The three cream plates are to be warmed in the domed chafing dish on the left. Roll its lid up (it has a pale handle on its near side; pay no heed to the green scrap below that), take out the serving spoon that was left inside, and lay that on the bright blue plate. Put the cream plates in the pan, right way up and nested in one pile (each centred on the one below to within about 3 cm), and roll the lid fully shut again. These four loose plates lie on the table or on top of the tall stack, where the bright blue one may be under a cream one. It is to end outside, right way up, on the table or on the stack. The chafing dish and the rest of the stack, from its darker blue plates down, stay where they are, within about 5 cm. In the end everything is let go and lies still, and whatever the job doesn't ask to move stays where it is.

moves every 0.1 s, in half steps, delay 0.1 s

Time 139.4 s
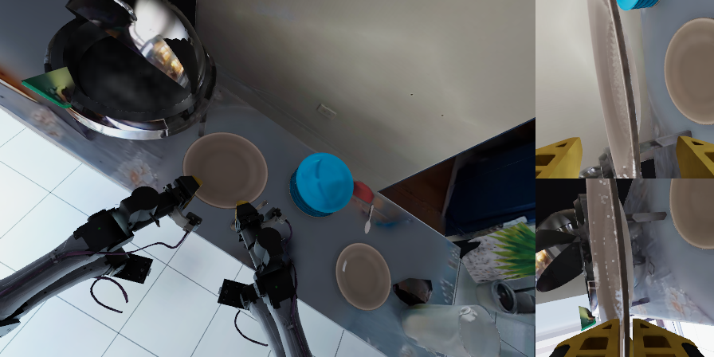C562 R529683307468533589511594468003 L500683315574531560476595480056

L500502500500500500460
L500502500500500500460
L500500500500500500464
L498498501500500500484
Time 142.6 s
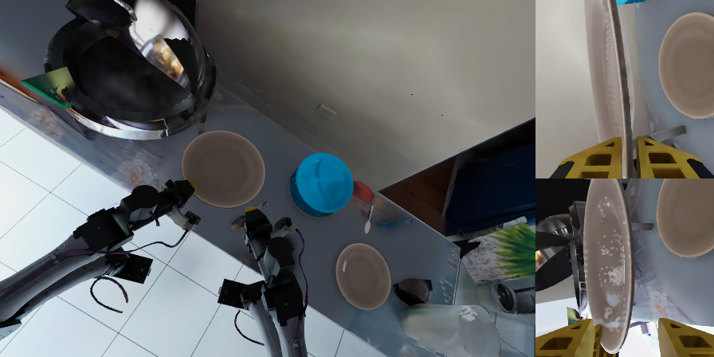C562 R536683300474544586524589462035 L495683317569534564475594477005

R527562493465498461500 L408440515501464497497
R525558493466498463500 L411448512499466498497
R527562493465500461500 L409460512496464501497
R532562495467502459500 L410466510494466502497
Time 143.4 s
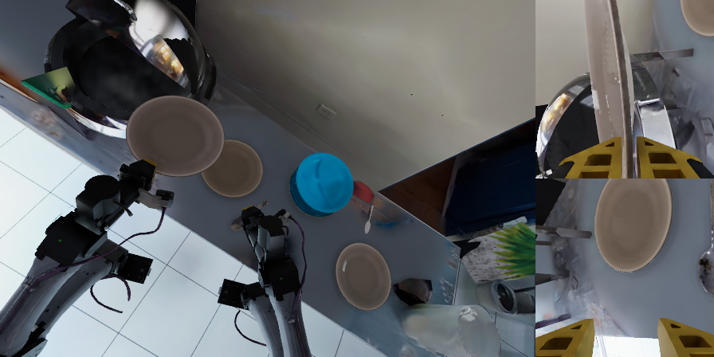C562 R540697302488568572547568444035 L469670325540532586486595471005

R532560495469504458500 L433482508500474500497
R535562496467504454500 L432484513500474500497
R532556493471504459500 L446484508502480499497
R532560495470504455500 L444480511502478499497
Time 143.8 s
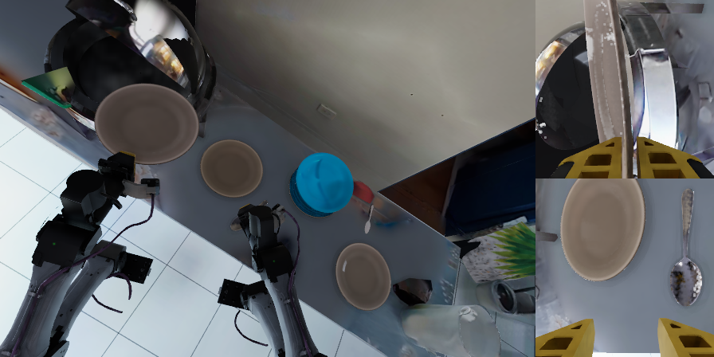C562 R542705304499577563556553436035 L456669329521532592493595468005

R532564495467504454500 L445482517503476501497
R532556493470502457500 L455482518501482502497
R532556495470502457500 L451484536501480502497
R532552495472502457500 L452480550503480501497
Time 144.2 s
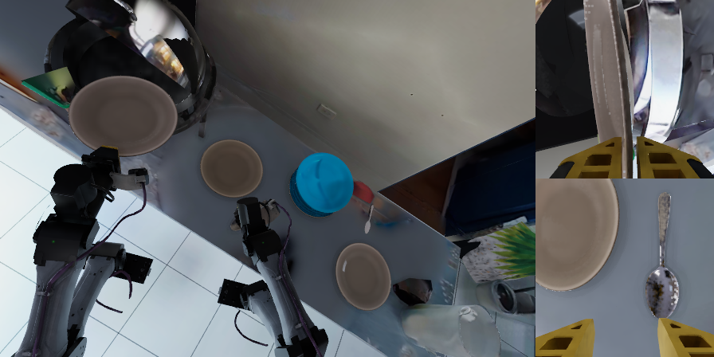C562 R543715307512584552564534431035 L445669332505535594498594465005

R531552498472502457500 L453476559505480502497
R531552498472502457500 L470472572509488501497
R532546502477502457500 L485468579511496502497
R529544505477502457500 L492462587513500502497
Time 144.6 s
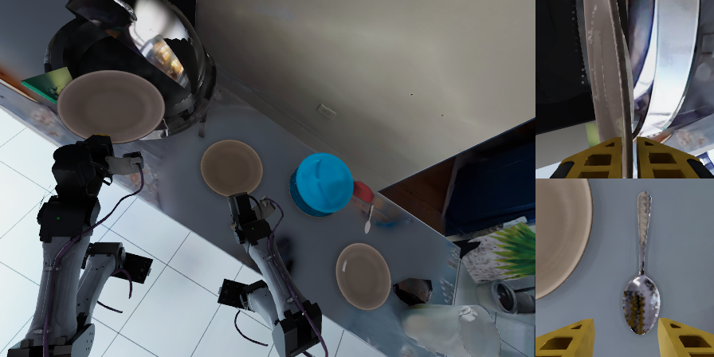C562 R545725308525588541568514428035 L440672343498539592501592461005

R526526502481502464500 L496460592513502502497
R524508496488502472500 L500462593513504502497
R525496492493502479500 L504458592515506501497
R523494488494502483500 L507458593515506501497
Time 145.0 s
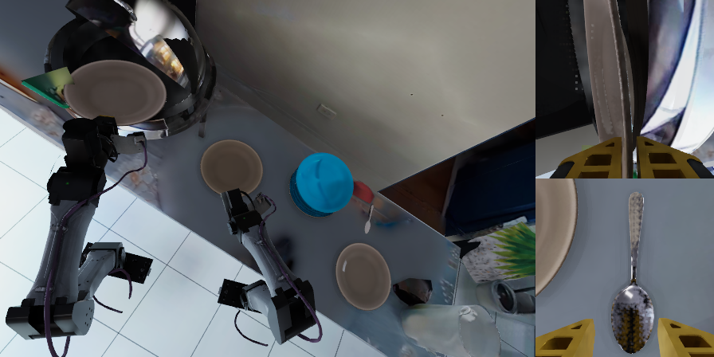C562 R546728309532587537568505427035 L439674358497542591501591458005

R521496487494502483500 L509460594513508502497
R521496487492502484500 L514464595511510502497
R518498485493502486500 L515466594511512501497
R514500487492500488500 L515468594511512501497
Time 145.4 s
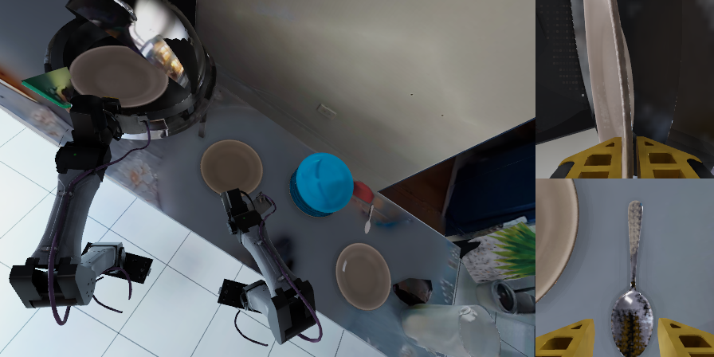C562 R546727310535586538568505427035 L439674371497542591501591458005

R511506483490500491500 L517470593511512501497
R508506487492500494500 L517474593509514501497
R503504490 L517476593509514501497
R501502496 L517478593507514502497
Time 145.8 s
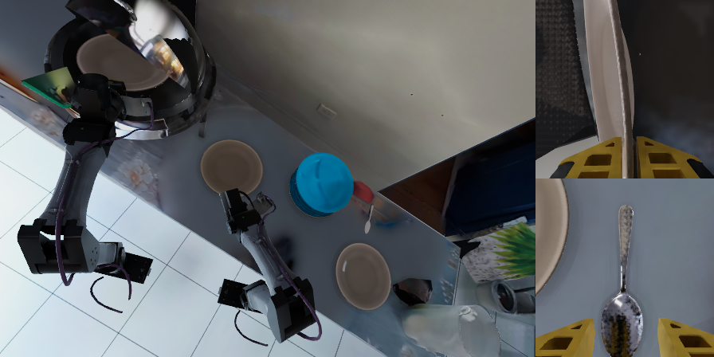C562 R548728309539585535568500427035 L439675386500543590501590457005

L518500576503512503497
L517516555501512502497
L515528537499510503497
L515516525500510500497
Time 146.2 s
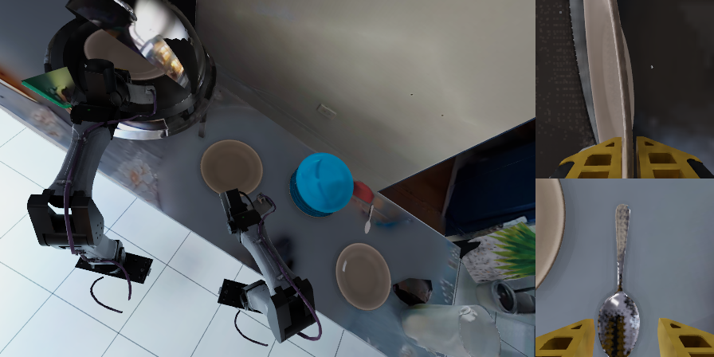C562 R548728308539585535568499427035 L440680397501545589500589455005

L515512518503510501497
L515508514503510501497
L515510512503508501497
L514520510498508501497
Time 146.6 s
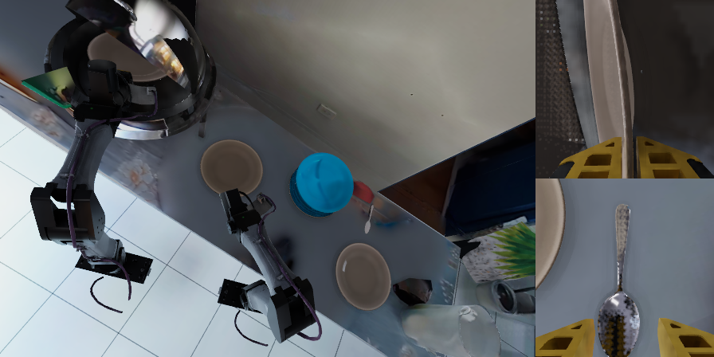C562 R548728308539585535568499427035 L440682399502545589499589455005

L513526508496508501497
L515532506496508501497
L515532506496508501497
L514536504496508501497
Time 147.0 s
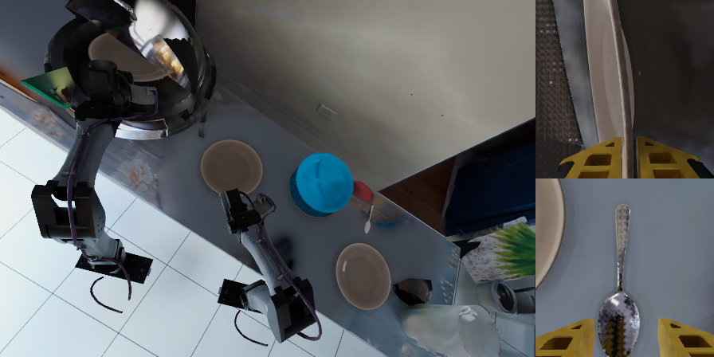C562 R548728308539585535568499427035 L440683399502546589499589454005

L514534504494508502497
L514530504496508501497
L513528502494508502497
L513528502494508500497
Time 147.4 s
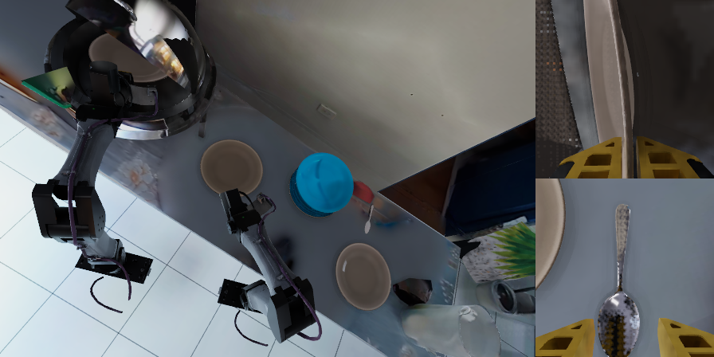C562 R548728308539585535568499427035 L440684400502545589499589455005

L513528502494508500497
L513528502494508500497
L513526500494508500497
L511526496494506500497
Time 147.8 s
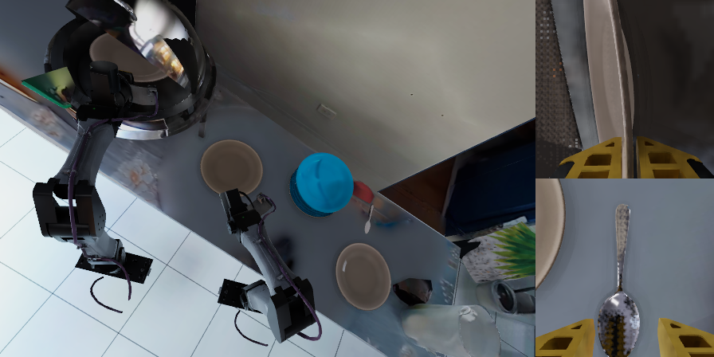C562 R548728308539585535568499427035 L440684400503545589498589455005

L509524495494504500497
L509522495493504498497
L506520494491502499497
L506520494491502499497
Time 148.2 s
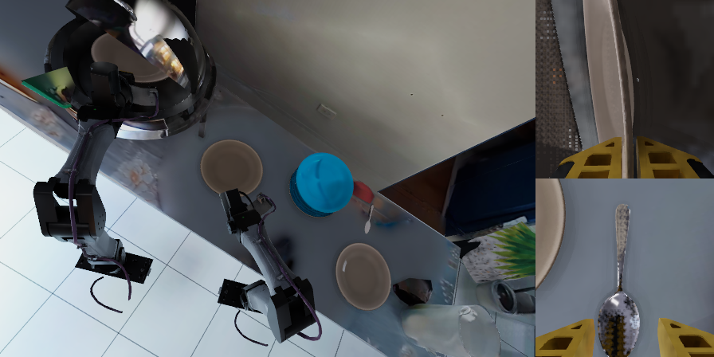C562 R548728308539585535568499427035 L440685401504544590498590456005

L504518494491502499497
L504518494492502501497
L504518494492502501497
L504516494494502500497
L504516494493500498497
L504516494493500498497
L502514495494500500497
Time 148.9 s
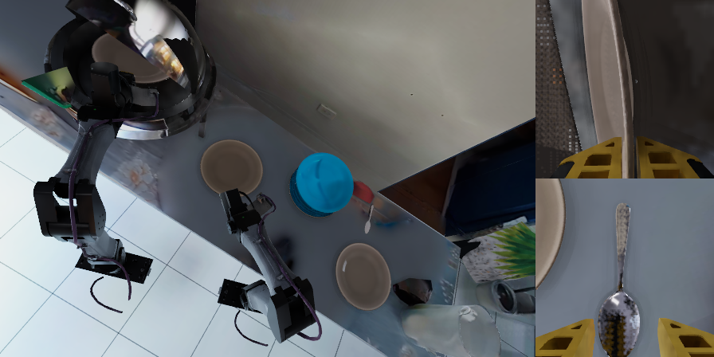C562 R548728308539585535568499427035 L441685400504545589497589455005

L502512495
L501512496
L501510496
L501510496
L501510496
L499510496
L499508498
R510526511491502510500 L500510494489500499515
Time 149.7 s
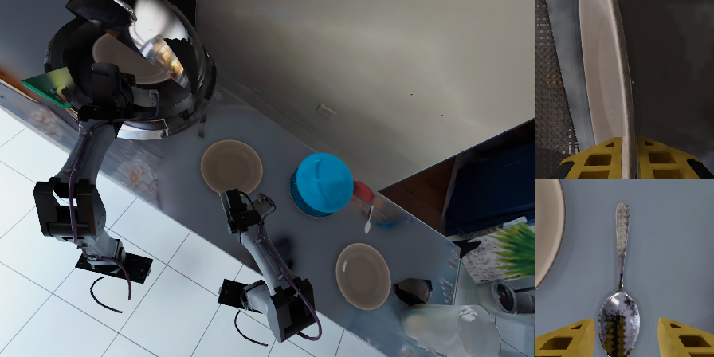C562 R548728308539585535568499427035 L441686400505545589497589455005

R519552525481504519500 L499512490481500500515
R517554526481504519500 L497506492482500502512
R500500500500500500500 L500500500500500500500
R500500500500500500500 L500500500
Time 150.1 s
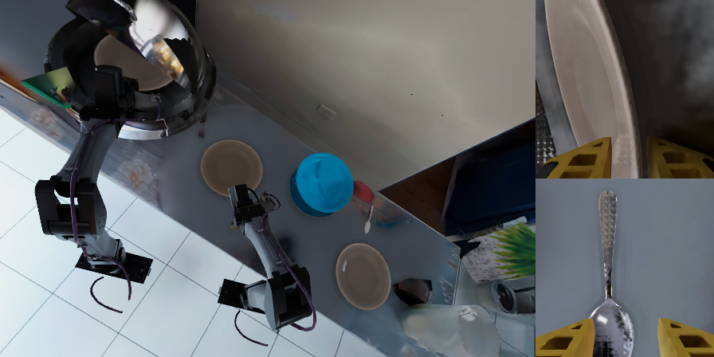C562 R552735309535591524565495424035 L443692397506556583496583445018

R502494499
R516500503500506500500
R513500502 L496502501
R507500502 L496502501
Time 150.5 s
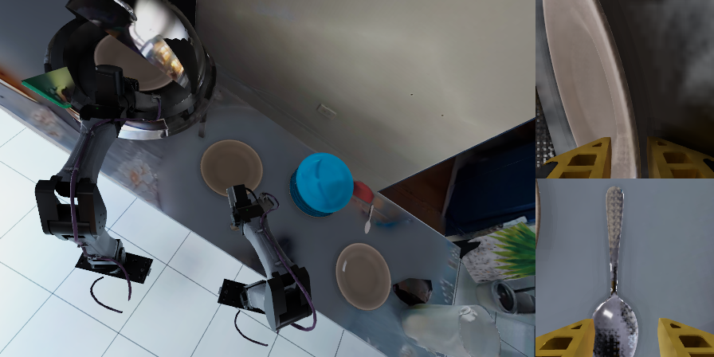C562 R550734309535590526566496425035 L443691398507555583496584445018

R507500502 L496502501
R505500502 L496502501
R504500501 L496502501
L496502501
L496502501
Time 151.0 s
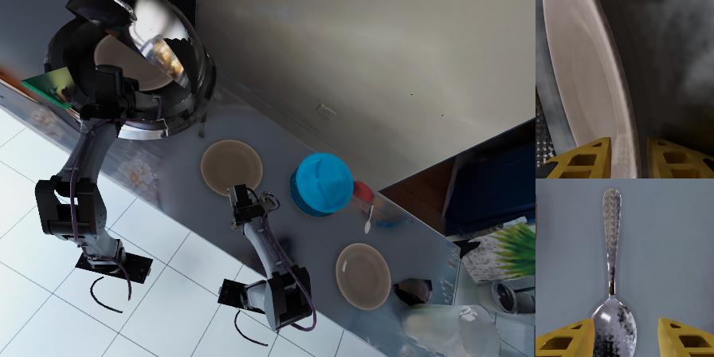C562 R551734309535590525565496424035 L443691398507555583496584445018

L496502501
R506514513496502508500 L496520501500498500500
R513530525493502515500 L496540499
R516546535488502521500 L496558499
R509550544491500522500 L493574498496496499500
R502548544498496518500 L492598496489496498500
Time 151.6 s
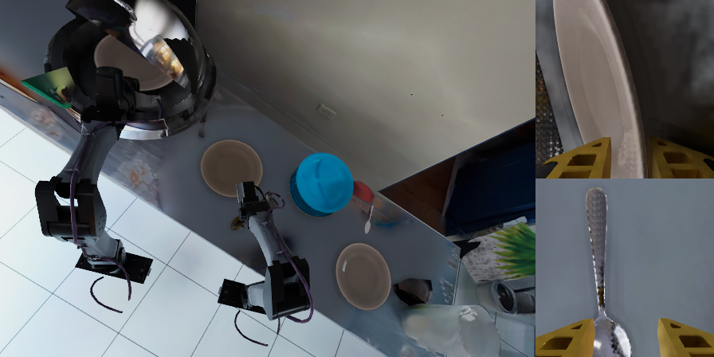C562 R555740310531593517562494422035 L443690398507549587494587451018

R498546539503494514500 L492618494482494498500
R495534527503492509500 L492638494478494497500
R493522517504494505500 L491642492473494495500
R494520506501494504500 L492658490468492494500
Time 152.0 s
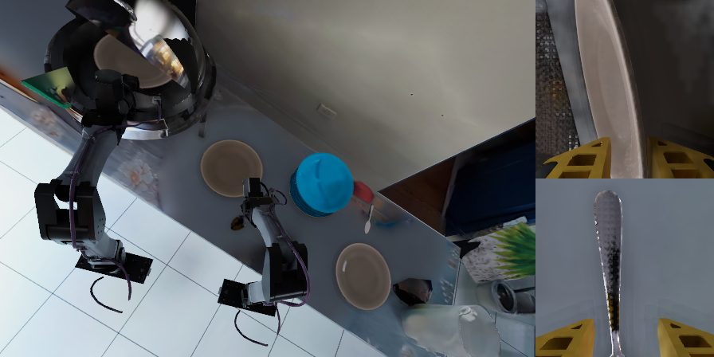C562 R556746316525595517562498422035 L444687399507540591493591460018

R496516499 L492660488464492493500
R496516495 L491662486462492494500
R497516491 L492666484458492493500
R496516489 L492668482455492492500
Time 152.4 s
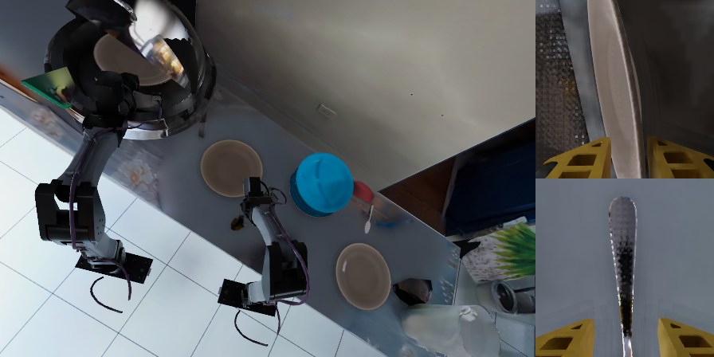C562 R556746317524595520563500422035 L444686401508536593492593465018

R500500500500500500500 L500500500500500500500
L500500500
L498504501
L498504501
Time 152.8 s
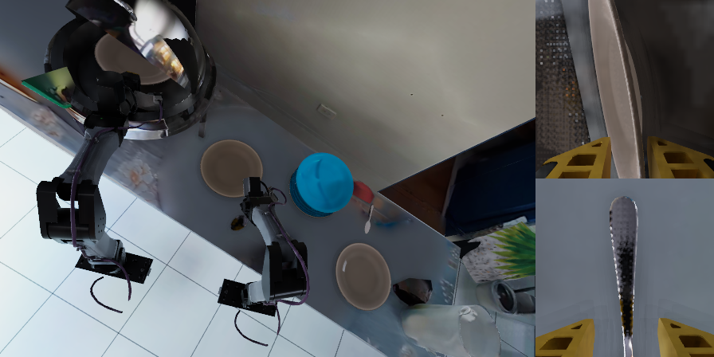C562 R556746317524595520563500422035 L445686401508535593492593465019

L498504501
L496502501
L496500501
L495496504
L495494504
L494492506
L494494506
L492494507
L492492507
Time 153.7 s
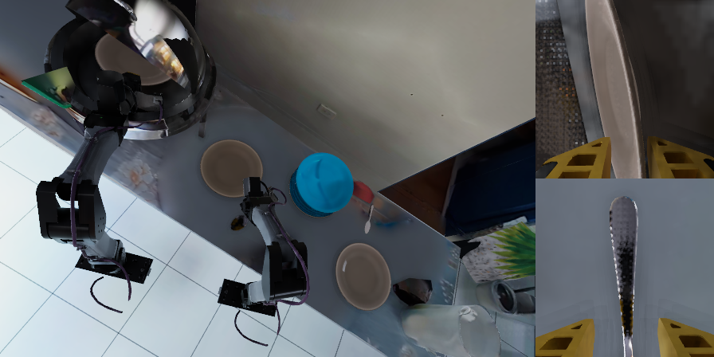C562 R556746317524595520563500422035 L445687401509537592492593463019

L492492507
R494504496496496501500 L491492505494496500500
R488506489494494502500 L489492504487494498500
R489510491494494502500 L488490502482492498500
R489514493496494501500 L485480501484490497500
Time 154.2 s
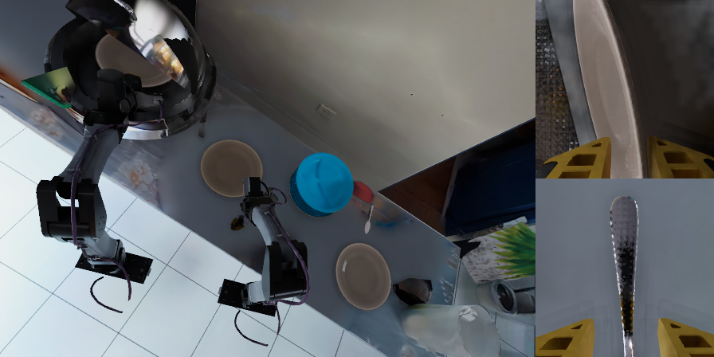C562 R556746317524595520563500423035 L445689400509544589492590457019

R494516494 L484470501488488496500
R494518494 L480462503490486495500
R495516491 L481464500490486497500
R494514494 L480464498489486499500
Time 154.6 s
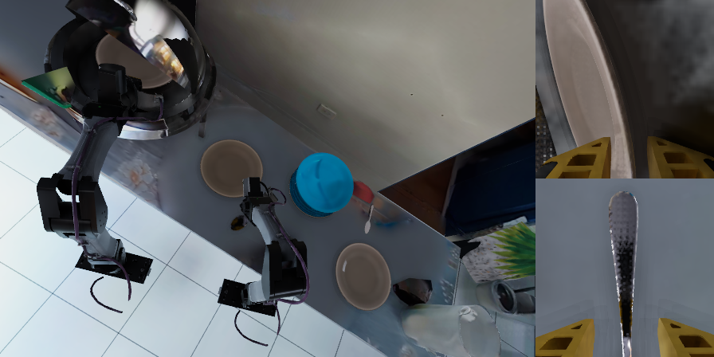C562 R556747317524595519564499423035 L445692398508558581494582443019

R494512494 L477452489490486501500
R494510494 L476442481488488502500
R494510494 L474418469494488502500
R494510494 L473400459501492502500
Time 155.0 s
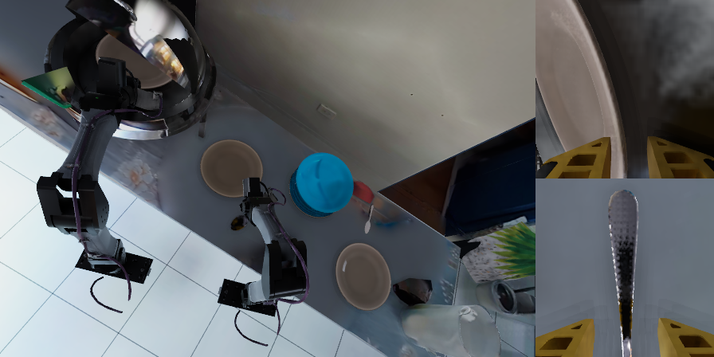C562 R556748317524595519564499423035 L444690395505567574495574433019

R494510496 L475396458506494500500
R495506498 L485388444511496501500
R496502499 L494376434517498500500
L501368430523500500500
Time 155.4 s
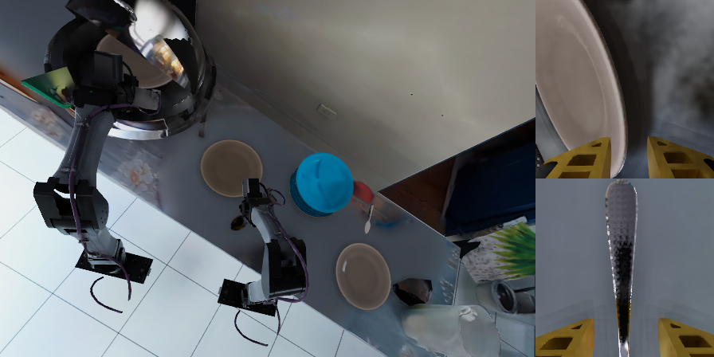C562 R555749316523596518565499424035 L444686390506571570495570429019

L523372439530506500500
L543386447532510500500
L559406450530512500500
L536426469525506500500
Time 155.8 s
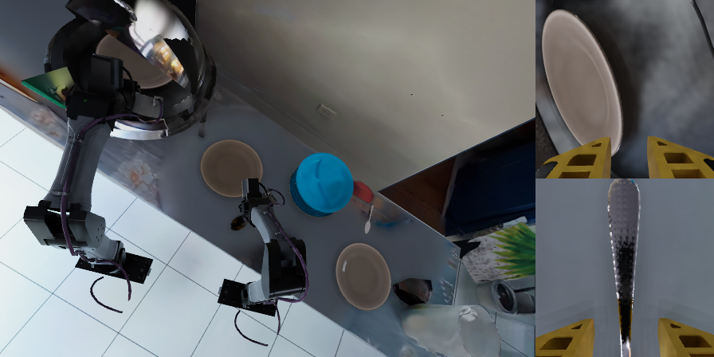C562 R555749316523596518565499424035 L452677378512570570490571430019

L533432472525506500500
L535430473527504499500
L550428462529508498500
L533422474531502498500
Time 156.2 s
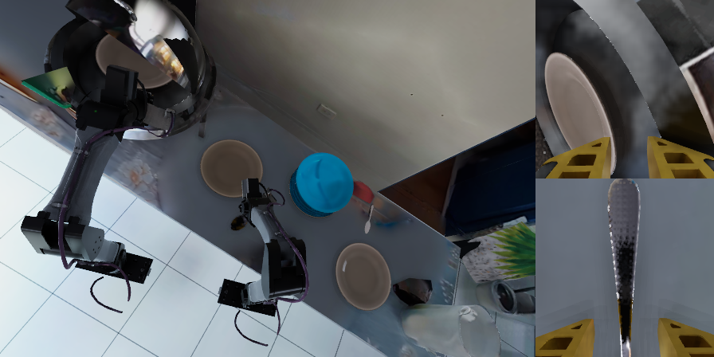C562 R555749316523596518565499424035 L461677372518572568484570430019

L528424476530500496500
L528430478528500497500
L547438471526504495500
L528434482528500495500
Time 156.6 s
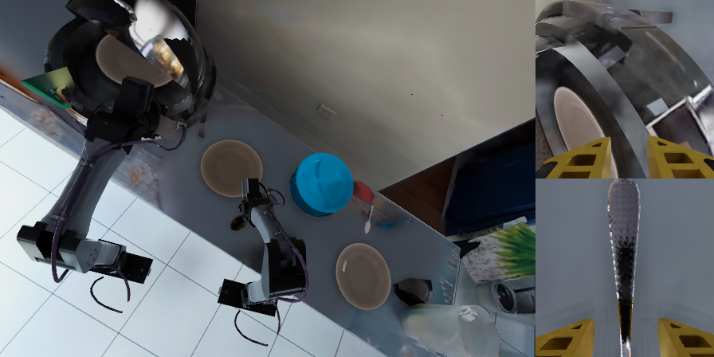C562 R555749316523596518565499424035 L473677364525571566476570433019

L526438485528500495500
L530442483528500495500
L550446479527506493500
L533440491529502492500
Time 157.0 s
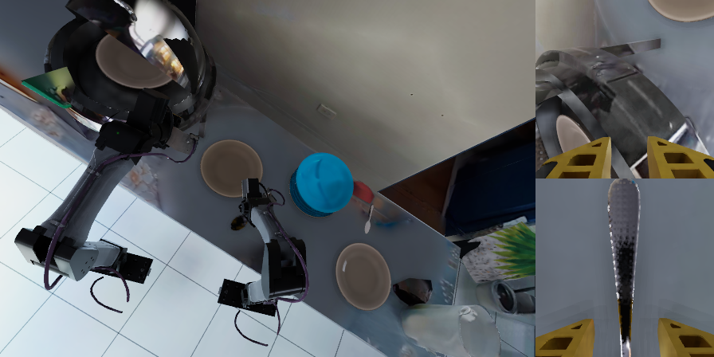C562 R555749316523596518565499424035 L481679359530572562470569434019

L530440496528500490500
L535442498528502490500
L554448492528508488500
L537440502530502488500
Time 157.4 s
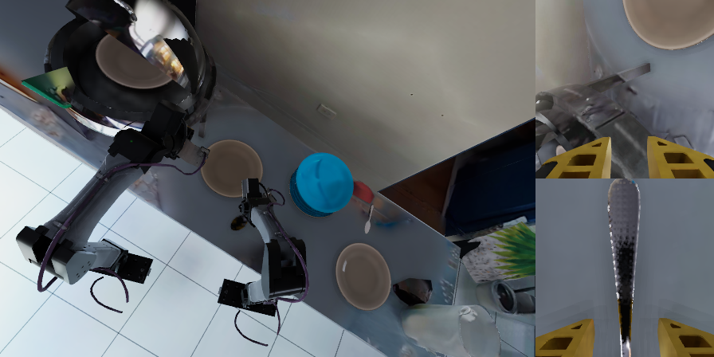C562 R555749316523596518565499424035 L492683351536575556461566436019

L532452508529500486500
L535462509530500483500
L545476501528504484500
L534456512530500483500
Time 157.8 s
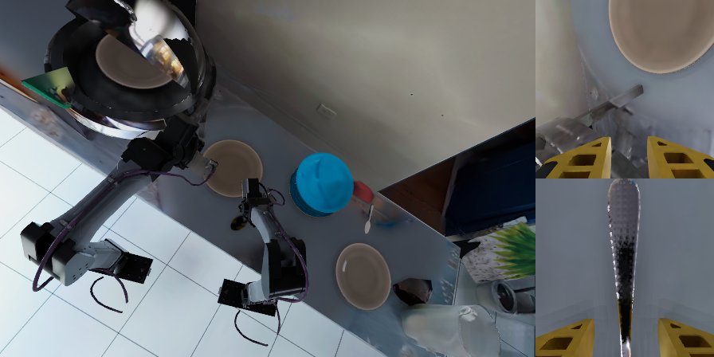C562 R555749316523596518565499424035 L499690346539577550454564438019

L527456518531498481500
L524466521533496480500
L527490512530500481500
L524470519530496481500
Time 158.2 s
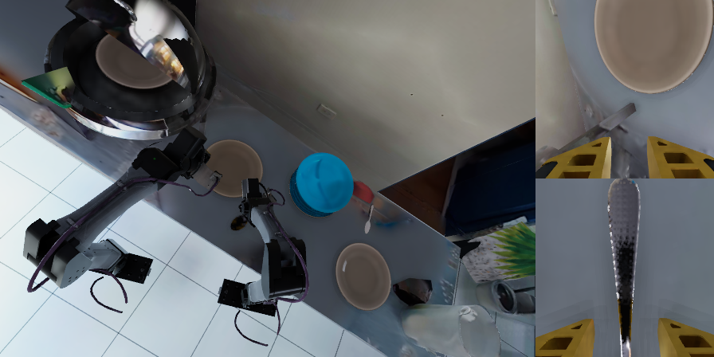C562 R555749316523596518565499424035 L502697342541578547451563440019

L520466527533494478500
L519470531534494476500
L517494524530494477500
L517474530531494479500
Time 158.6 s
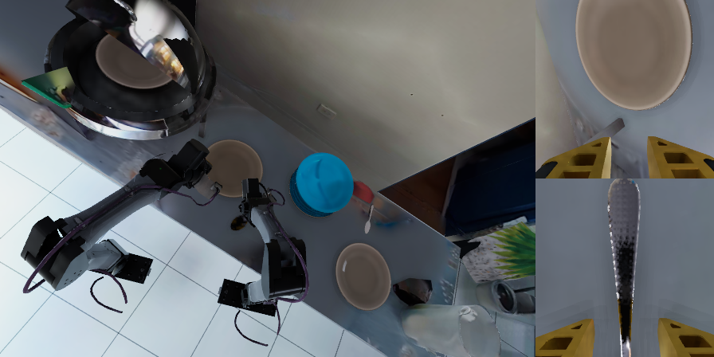C562 R555749316523596518565499424035 L504710338542580544447560441019

L518470534532492476500
L519472538533492474500
L513496531532492476500
L514476535530492477500
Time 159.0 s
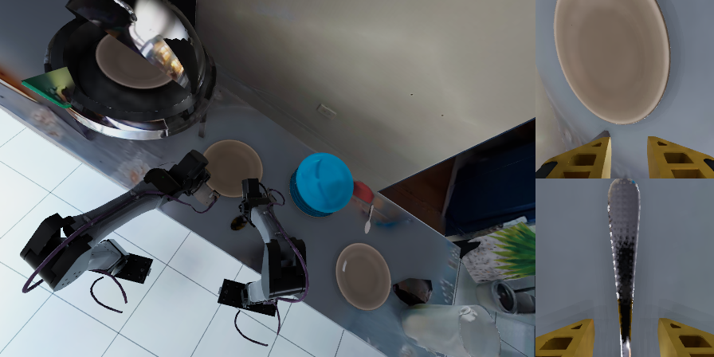C562 R555749316523596518565499424035 L504719335542580543446560441019

L518472540532492476500
L523476543533492474500
L519498536530492477500
L517488538528492478500
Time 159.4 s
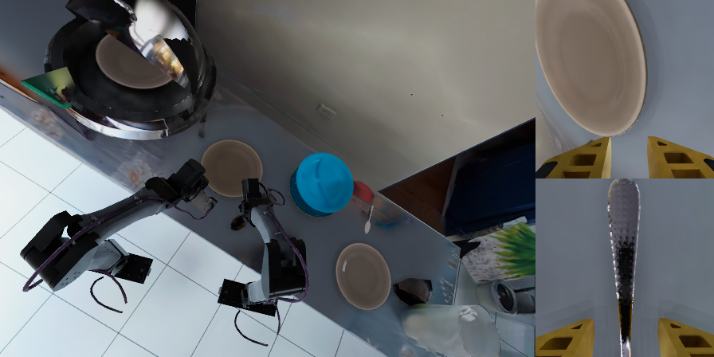C562 R555749316523596518565499424035 L503729332543580542445560442019

L522478545528492478500
L525472548528490478500
L524478545527492480500
L521476543525492481500
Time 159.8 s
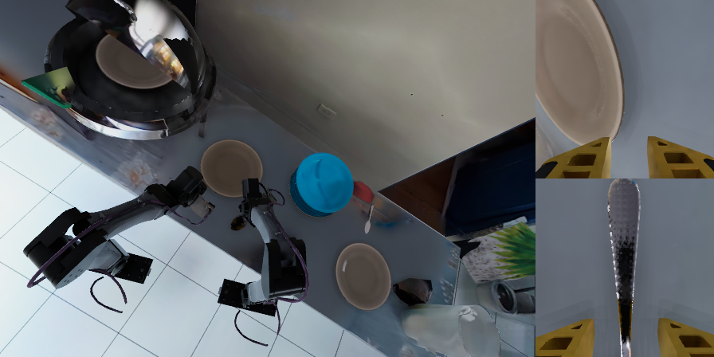C562 R555749316523596518565499424035 L503736331544579543445561443019

L520470546525490481500
L521464548527490480500
L520462546527490480500
L519464544525490481500
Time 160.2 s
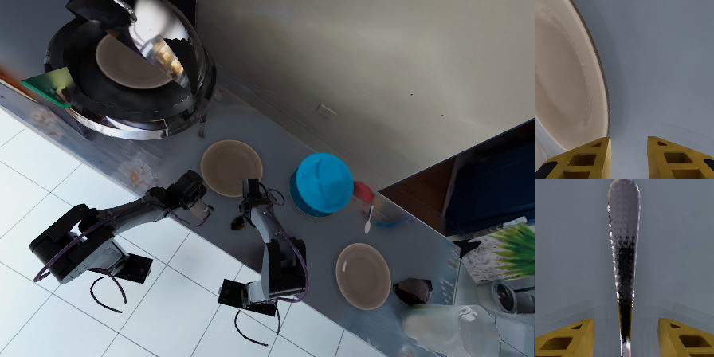C562 R555749316523596518565499424035 L503739330545579543445562444019

L518464547523490481500
L518462547523490481500
L518458547523490481500
L518454547523490481500
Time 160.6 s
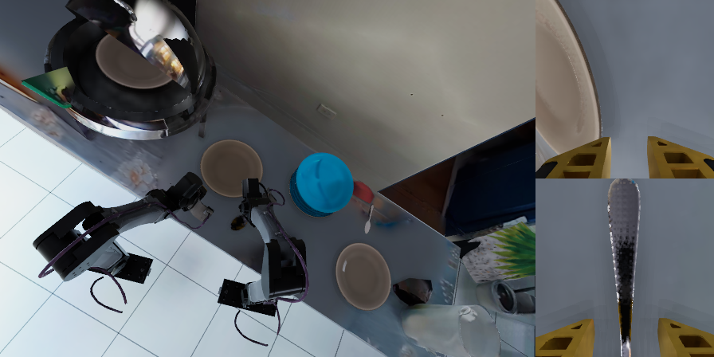C562 R555749316523596518565499424035 L503742330545578543445562444019

L518450547523490481500
L518450547523490481500
L516450545522490484500
L516450545522490484500
